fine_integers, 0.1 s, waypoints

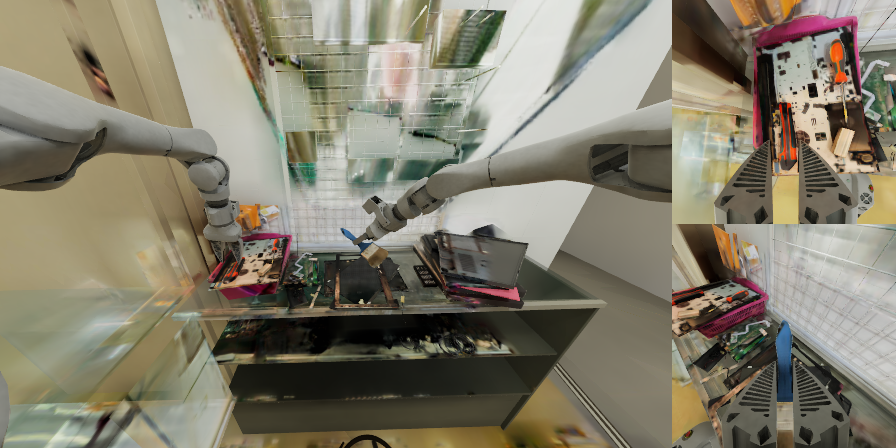R 721 -54 192, 54 45 -71, 72 -69 11, 26. L 626 420 176, 20 18 -96, 7 -98 -17, 47. Base. Camera 52 26 572, 91 1 -41, 0 -100 -2
72113,-5426,19154,-24890,-11226,-10840,2562,62585,42038,17578,-29436,-757,-3028,4666,0,0,0

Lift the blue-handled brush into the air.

67959,-3110,18955,-23480,-14388,-10046,0,62593,42055,17608,-29447,-773,-3039,4761,-5,1,-1
